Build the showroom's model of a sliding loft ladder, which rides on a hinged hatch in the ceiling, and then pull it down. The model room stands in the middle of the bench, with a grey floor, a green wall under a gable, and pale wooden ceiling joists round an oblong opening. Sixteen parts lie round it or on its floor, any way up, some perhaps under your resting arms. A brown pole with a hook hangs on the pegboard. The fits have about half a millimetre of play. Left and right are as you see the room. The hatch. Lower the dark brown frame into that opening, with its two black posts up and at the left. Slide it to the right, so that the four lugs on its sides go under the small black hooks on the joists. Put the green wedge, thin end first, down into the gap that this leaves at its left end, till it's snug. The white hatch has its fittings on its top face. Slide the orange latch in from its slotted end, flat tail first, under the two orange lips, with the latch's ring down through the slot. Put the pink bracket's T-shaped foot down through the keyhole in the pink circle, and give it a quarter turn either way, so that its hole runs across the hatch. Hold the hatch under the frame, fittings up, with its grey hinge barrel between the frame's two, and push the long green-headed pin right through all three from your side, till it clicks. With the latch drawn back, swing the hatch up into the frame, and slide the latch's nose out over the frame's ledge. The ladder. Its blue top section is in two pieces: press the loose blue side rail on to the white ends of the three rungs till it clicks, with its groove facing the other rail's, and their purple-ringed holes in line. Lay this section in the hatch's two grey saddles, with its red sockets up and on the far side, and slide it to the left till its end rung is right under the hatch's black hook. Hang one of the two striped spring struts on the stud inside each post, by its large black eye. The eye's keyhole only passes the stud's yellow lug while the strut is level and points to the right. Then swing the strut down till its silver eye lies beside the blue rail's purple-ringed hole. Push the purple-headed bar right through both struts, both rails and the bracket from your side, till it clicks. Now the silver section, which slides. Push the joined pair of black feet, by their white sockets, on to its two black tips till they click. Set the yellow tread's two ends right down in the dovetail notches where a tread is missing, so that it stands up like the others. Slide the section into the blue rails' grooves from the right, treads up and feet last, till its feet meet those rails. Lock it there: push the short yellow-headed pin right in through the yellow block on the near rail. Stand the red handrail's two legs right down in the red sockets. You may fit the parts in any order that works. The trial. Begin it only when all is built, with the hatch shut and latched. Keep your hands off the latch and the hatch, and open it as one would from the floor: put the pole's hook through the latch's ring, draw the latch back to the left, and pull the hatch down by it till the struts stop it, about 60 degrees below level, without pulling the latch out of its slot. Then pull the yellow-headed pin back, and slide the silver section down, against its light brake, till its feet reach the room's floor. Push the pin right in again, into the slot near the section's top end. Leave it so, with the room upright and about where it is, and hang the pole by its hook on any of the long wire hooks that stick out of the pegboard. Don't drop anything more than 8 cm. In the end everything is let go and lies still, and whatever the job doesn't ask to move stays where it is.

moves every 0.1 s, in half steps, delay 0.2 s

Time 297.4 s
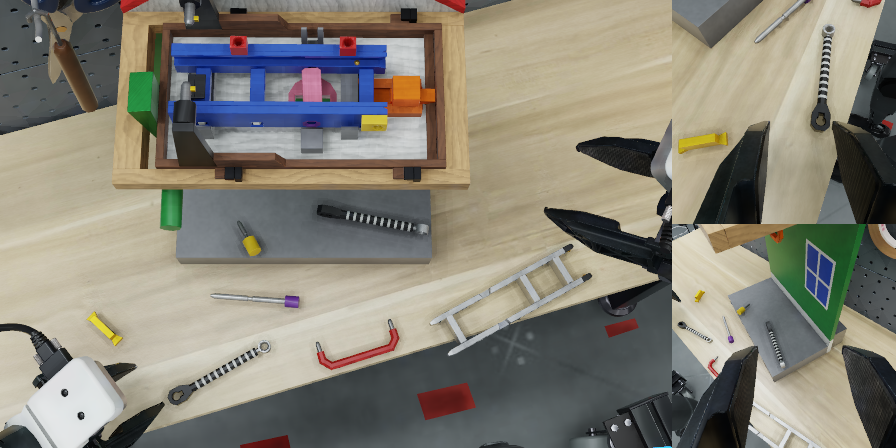C575 R538646295422545543551506586049e598595249 L461690265558568545560502420035e451631212

R547552479495526486500 L505512487493516502500
R545552478495526486500 L502508492496508501500
R541550477495522488500 L504502499
R534542480495518488500
R533536484497516489500 L503500503
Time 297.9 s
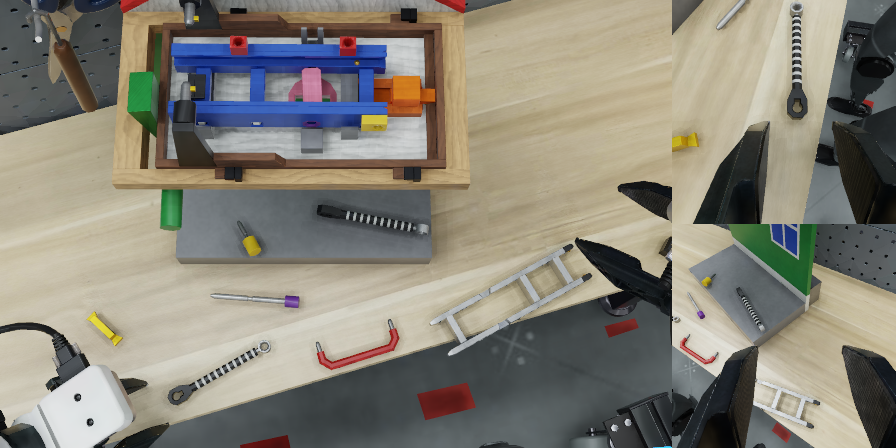C575 R547657291436553555568505574049e598596247 L462693262561571535551499414035e451632215

R531534485497516489500 L503498503
R525530484496514491500
R524526486496514491500
R522524485496512491500
R519522484496510491500
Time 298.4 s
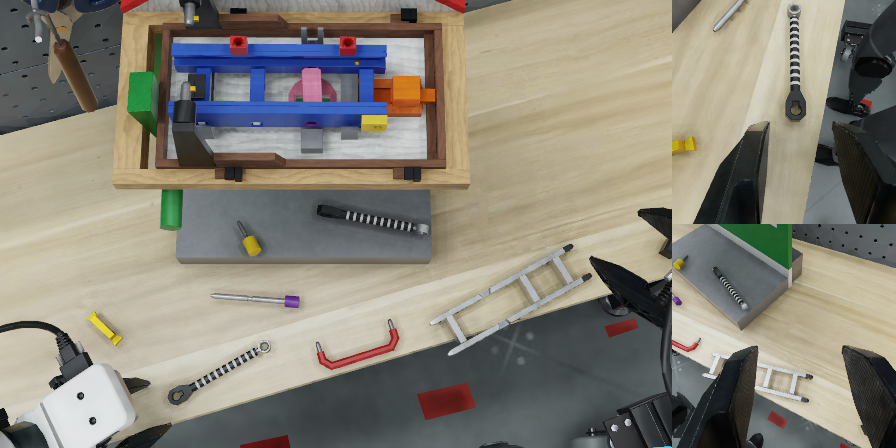C575 R551662289445557561575503566049e599599246 L463693262562571534550499413035e451632215

R519522484496510491500
R519522484496508493500
R514518485497506495500
R512514486497502495500
R511512488
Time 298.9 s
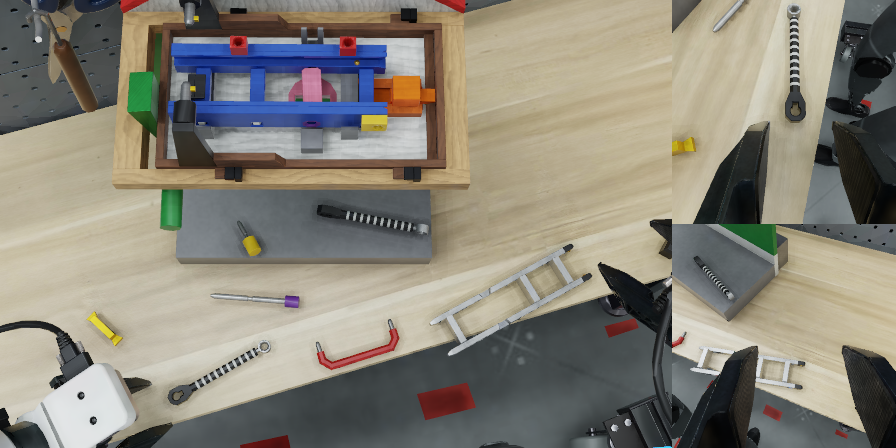C575 R553664288450559563579501561049e599600245 L463693262562571535550498413035e451632215

R511510490
R511510490
R511510490
R508508492
R505504495
